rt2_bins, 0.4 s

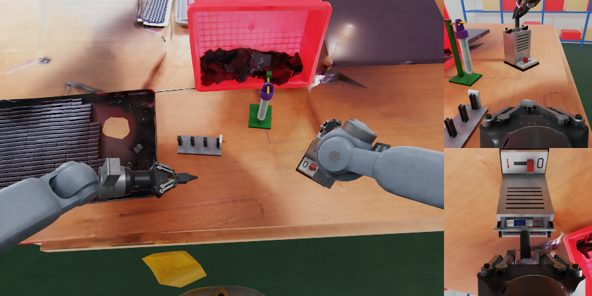R 532 -354 202, 58 -41 -70, 59 81 0, 31. L 441 52 114, 15 -90 -41, -99 -17 0, 0. Camera 155 0 901, 43 -3 -90, -5 -100 1

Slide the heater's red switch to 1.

0 121 132 135 128 128 127 165 128 128 128 128 128 128 255
